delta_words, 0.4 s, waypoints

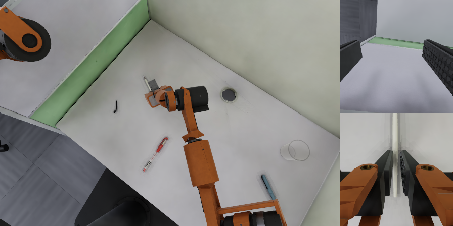R -64 788 298, -20 89 40, 89 -1 45, 10. L -451 407 312, -3 100 0, 47 1 88, 72. Camera 807, 0 96 27, 100 0 0

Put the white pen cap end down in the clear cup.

R right 5 up 12 near 4 tipaway 0 close 10 L right 0 tipaway 0
